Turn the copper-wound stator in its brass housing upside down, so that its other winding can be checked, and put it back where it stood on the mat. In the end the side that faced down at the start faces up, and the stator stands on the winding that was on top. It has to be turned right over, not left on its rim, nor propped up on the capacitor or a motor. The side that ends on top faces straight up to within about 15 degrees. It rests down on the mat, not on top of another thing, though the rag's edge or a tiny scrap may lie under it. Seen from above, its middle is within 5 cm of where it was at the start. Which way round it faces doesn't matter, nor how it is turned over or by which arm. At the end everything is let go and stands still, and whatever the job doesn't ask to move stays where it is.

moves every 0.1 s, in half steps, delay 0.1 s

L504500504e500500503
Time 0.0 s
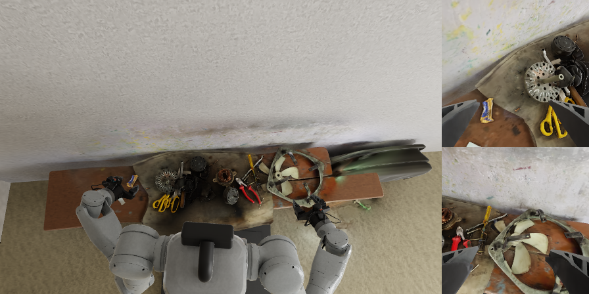C571 R599811289476560576596502528079e570745181 L397810309525582552589501455079e426765211

L518504516503502497500e499502507
L542506535504506493500e499506516
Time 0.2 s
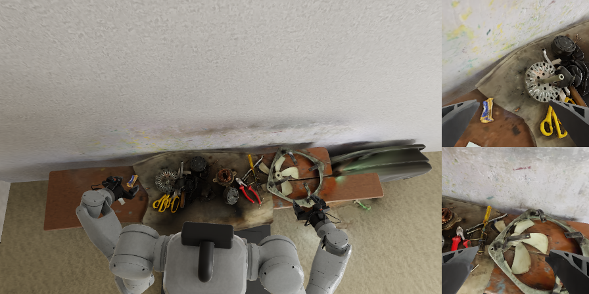C571 R599811289476560576596502528079e570745181 L398810310525582552589501455079e426765211

L565510550505510488500e500510524
L583510566509512487500e500512530
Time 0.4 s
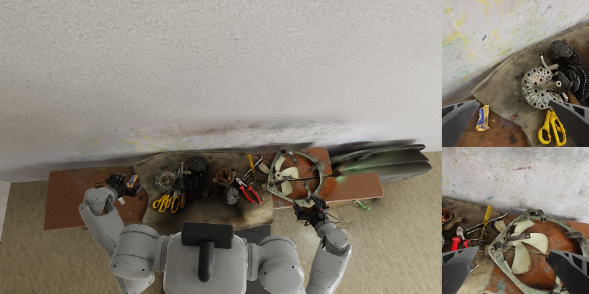C571 R599811289476560576596502528079e570745181 L402811313529580553588499453079e426765213

L603510574509514484500e501512535
L622508577508516483500e500512543
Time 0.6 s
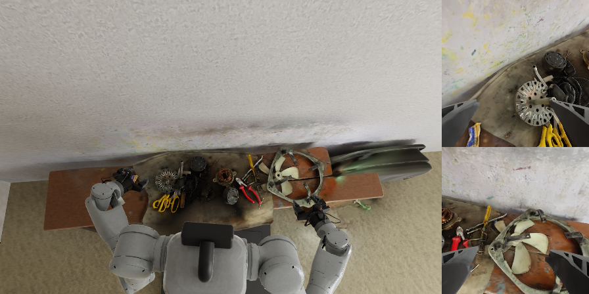C571 R599811289476560576596502528079e570745181 L411812321535576554586497450079e426767216

L638506580508518483500e500512548
L652504577506520481500e501512552
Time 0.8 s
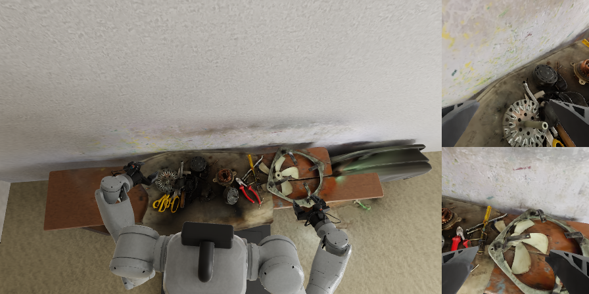C571 R599811289476560576596502528079e570745181 L423812329542572555583493445079e426768220

L665502570506522481500e500512557
L672502560503524484500e500510559
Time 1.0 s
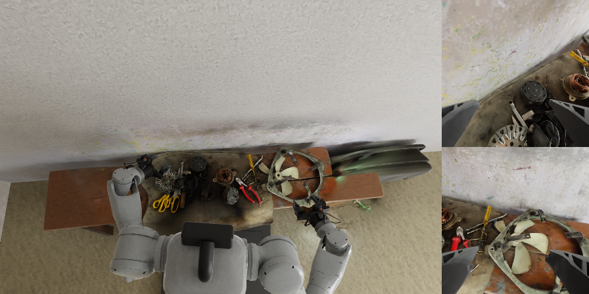C571 R599811289476560576596502528079e570745181 L439812337551567554579489440079e426769225

L677504546501526487500e501506562
L679504531501528490500e501504565
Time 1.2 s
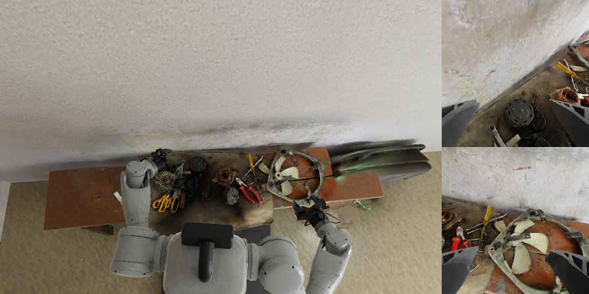C571 R599811289476560576596502528079e570745181 L456813343558564550573485434079e426770231

L676508516498528493500e502502564
L667516499496528499500e504498565
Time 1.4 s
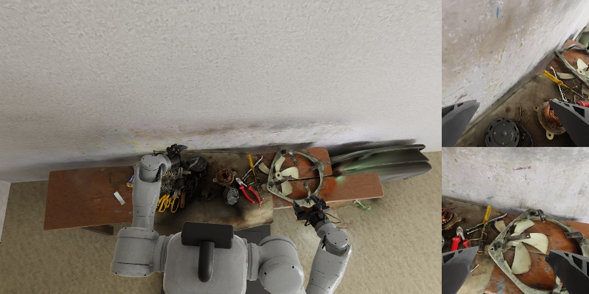C571 R599811289476560576596502528079e570745181 L474813346565561545566483427079e427770238

L656524484495528503500e502496564
L639534471493526507500e501492562
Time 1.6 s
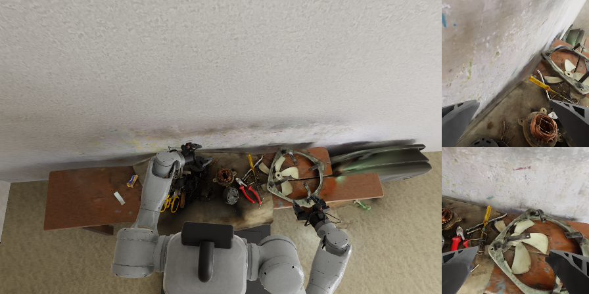C571 R599811289476560576596502528079e570745181 L487814346568561540561482423079e427770243

L618544461494524513500e499490561
L598552454495524517500e499488558
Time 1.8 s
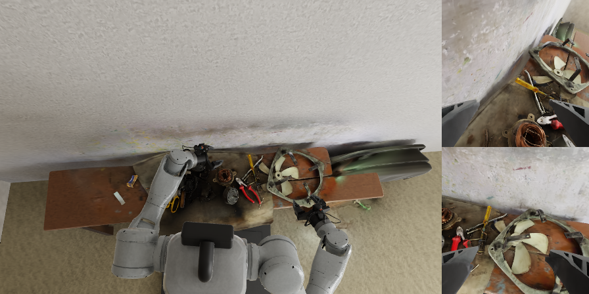C571 R599811289476560576596502528079e570745181 L504818343570564531554481418079e427769251

L577560450497524521500e500486557
L551568452496522526500e500484554
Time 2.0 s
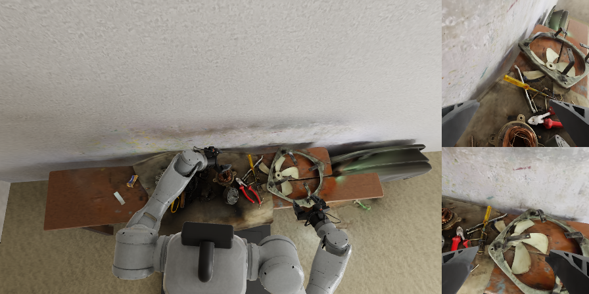C571 R599811289476560576596502528079e570745181 L513823339568569525548483414079e427768256

L529570453497518527500e500484548
L509570460500516527500e497482543
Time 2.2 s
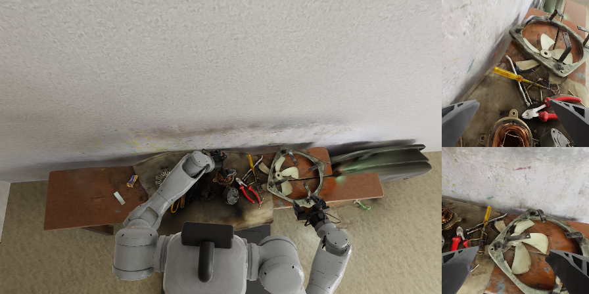C571 R599811289476560576596502528079e570745181 L518829335563575519544486411079e427767261

L494570465502516528500e497482540
L482564473502512528500e498484536
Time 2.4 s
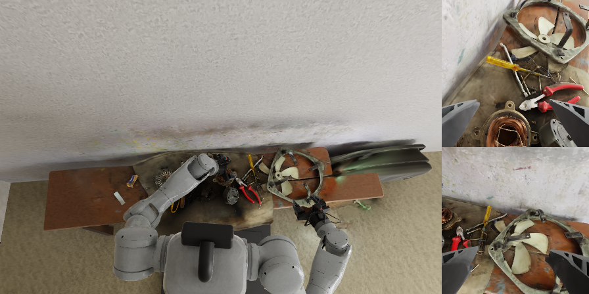C571 R599811289476560576596502528079e570745181 L519836331557580516540490409079e427765266

L473558479501510525500e497486530
L471550485503508521500e497486524
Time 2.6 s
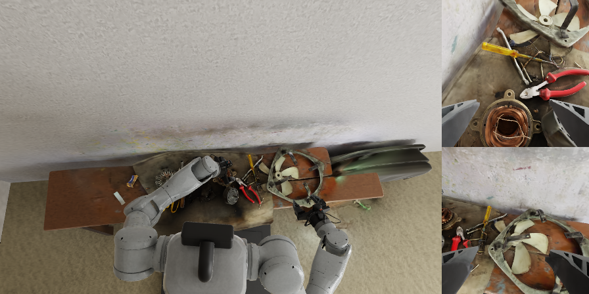C571 R599811289476560576596502528079e570745181 L517842328550585515538494408079e427763269

L470540489502506518500e497488519
L475530491502506515500e498492514
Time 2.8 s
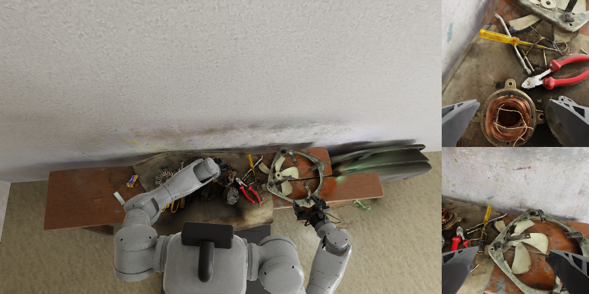C571 R599811289476560576596502528079e570745181 L515846327545588515536497407079e427762271

L483518495502504510500e498494509
L491510498e497498503
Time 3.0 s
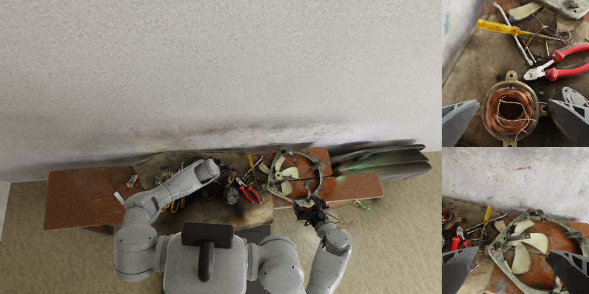C571 R599811289476560576596502528079e570745181 L513849327541590515535499406079e427761273

L494506497
L496504499
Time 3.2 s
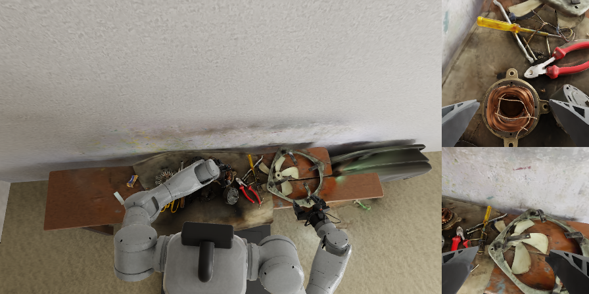C571 R599811289476560576596502528079e570745181 L512849327540590515534500406079e427761273

L497502497
L497502497
L497502497
hold
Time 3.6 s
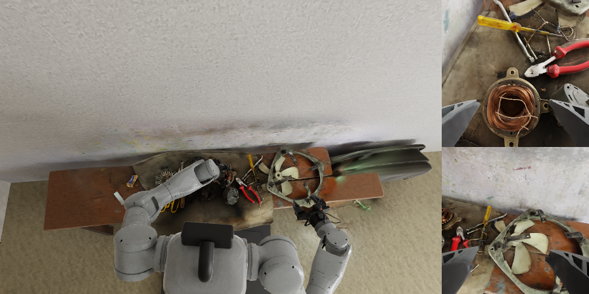C571 R599811289476560576596502528079e570745181 L512849327540590515534500406079e427761273

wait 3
L499508501
L495516503
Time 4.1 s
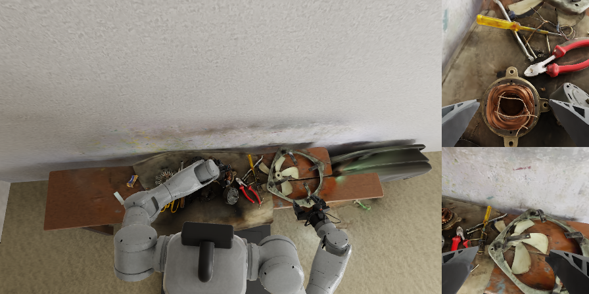C571 R599811289476560576596502528079e570745181 L512850327540591515534500406079e427761273

L495522503
L496524502
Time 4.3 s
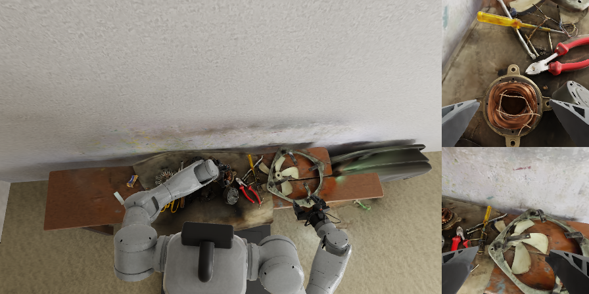C571 R599811289476560576596502528079e570745181 L511852327540591515534500406079e427761273

L499526501499502499500
L499526501
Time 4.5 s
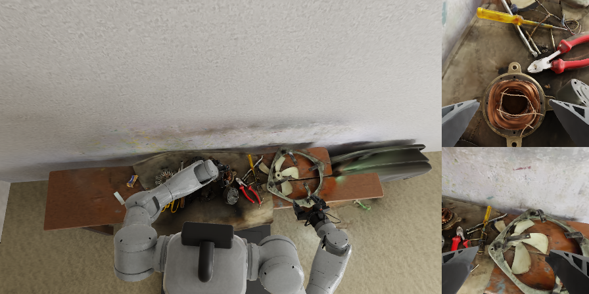C571 R599811289476560576596502528079e570745181 L510854327540590515534500406079e428761273

L499526501
L501528499
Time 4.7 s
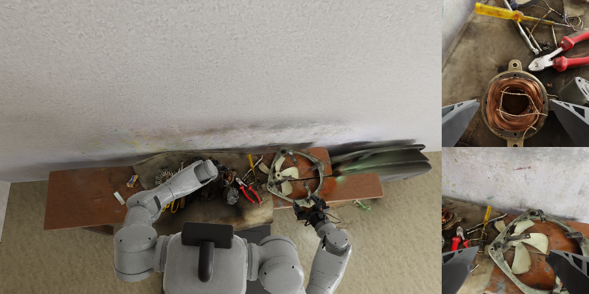C571 R599811289476560576596502528079e570745181 L510857328540590514533500406079e429761273

L501526499
L501522499
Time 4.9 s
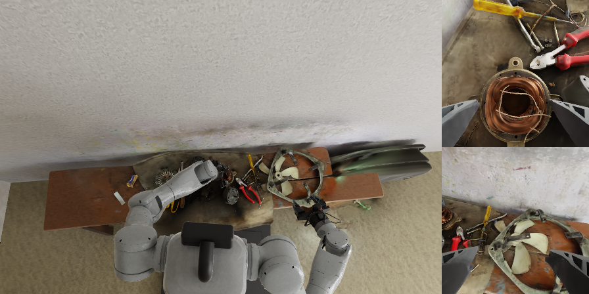C571 R599811289476560576596502528079e570745181 L510859328540590514533500406079e431762273

L501514499
L503510497
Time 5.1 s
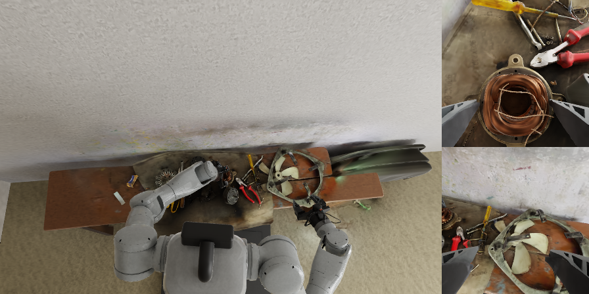C571 R599811289476560576596502528079e570745181 L510861328540591514533500406079e432762274

L504504498
hold
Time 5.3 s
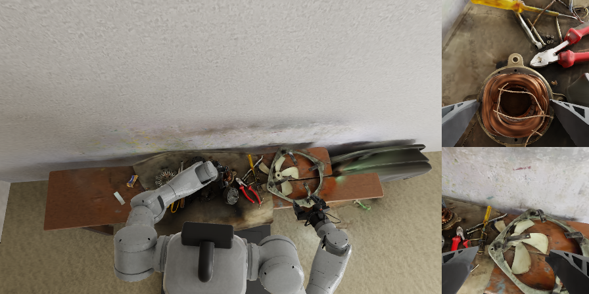C571 R599811289476560576596502528079e570745181 L510862328540591514533500406079e432762274

hold
hold
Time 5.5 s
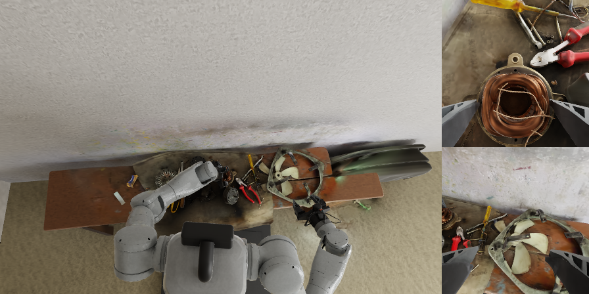C571 R599811289476560576596502528079e570745181 L510862328540591514533500406079e432762274

R492500503497500506500 L503502500500500500460
R485498508495500512500 L501502499500500500460
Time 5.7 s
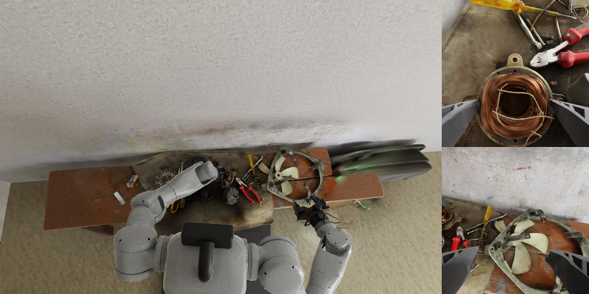C571 R599812289476560576596503528079e570745181 L510862327540590514533500406076e432762274

R471496517491500519500 L500502500500500500460
R460494523490500526500 L499502501500500500460
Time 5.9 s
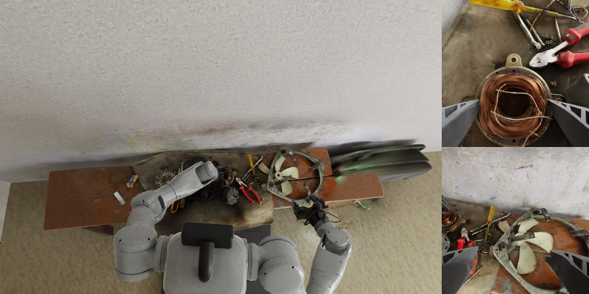C571 R597812289473561574596509527079e571745182 L510862327540590514533500406074e433762274

R459492525490498526500 L499500504500500500460
R464496522490498523500 L496498507
